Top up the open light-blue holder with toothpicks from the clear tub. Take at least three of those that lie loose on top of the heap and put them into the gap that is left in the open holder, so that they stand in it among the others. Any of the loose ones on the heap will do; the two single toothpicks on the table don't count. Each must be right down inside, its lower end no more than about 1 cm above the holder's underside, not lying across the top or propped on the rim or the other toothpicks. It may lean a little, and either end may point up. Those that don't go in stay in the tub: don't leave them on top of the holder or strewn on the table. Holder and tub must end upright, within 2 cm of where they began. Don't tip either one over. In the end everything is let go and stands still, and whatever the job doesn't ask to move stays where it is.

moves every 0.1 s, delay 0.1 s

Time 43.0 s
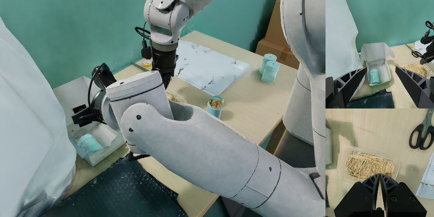C543 R502637416497600499558503581000e566531442 L463601363455557569584500554081e563591292

R495508503500519500500
R497509501500519499500e506527502
R497509501499519499500e508531502
R498509499497521499500
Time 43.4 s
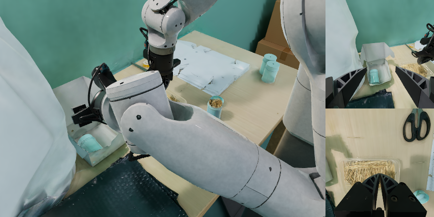C543 R500641417498600499580503560000e567538441 L463601363455557569584500554081e563591292

R498508501499520499500
R499515500500512499500
R499522499500504500500e505529493
R500518500e507529495
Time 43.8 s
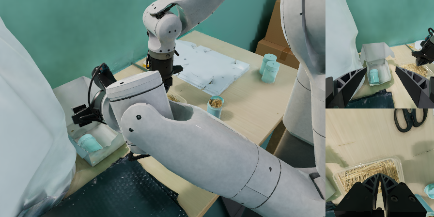C543 R499646418498600500589502545000e568546440 L463601363455557569584500554081e563591292

R501511497
R499504500
R499503501
R499501500500500500514e504511498
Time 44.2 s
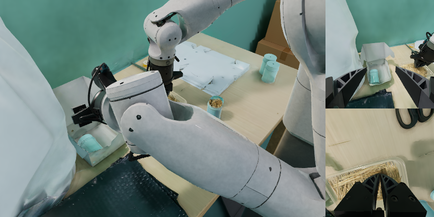C543 R500650418498600499590502544000e570552439 L463601363455557569584500554081e563591292

R500501500500500500509e504511499
R501501498499501500506
hold
hold
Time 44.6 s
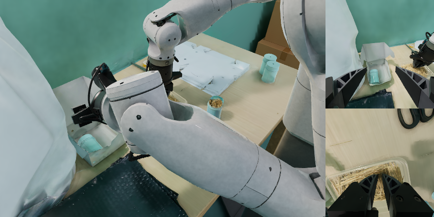C543 R499649417498600499590503544009e571553439 L463601363455557569584500554081e563591292

hold
R502492499502500500500
R503483497504500502500
R502480493510500506500
R504482491515500508500e504496507
R506488487515499507500e500498501
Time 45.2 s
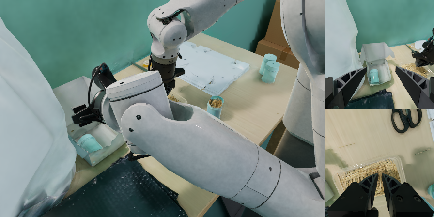C543 R501643416491599513590502543009e572551442 L463601363455557569584500554081e563591292

R505492487511499506500
R504494491509499504500
R502496493506499503500
R501498495507499503500
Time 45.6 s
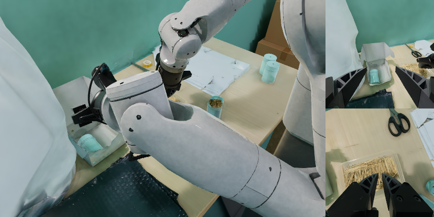C543 R503641412485595526590503543009e570550441 L463601363455557569584500554081e563591292

R501499496509500504500e489489493
R501499493509499505500e486487491
R501498495508498504500
R501501497508499503500
